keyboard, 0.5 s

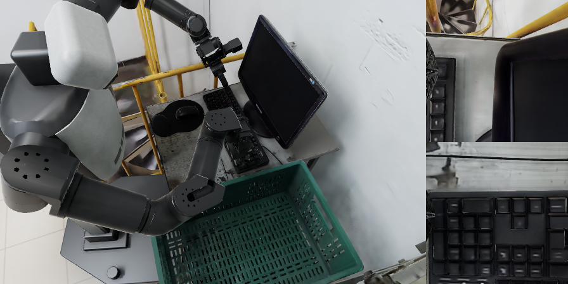R 116 944 522, 14 99 8, 93 -16 34, 0. L 60 934 933, 33 94 12, 34 0 -94, 0. Camera 999, 0 84 55, 100 0 0

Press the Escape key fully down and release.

R> d7 f5 s3 L> d4 f6 w4
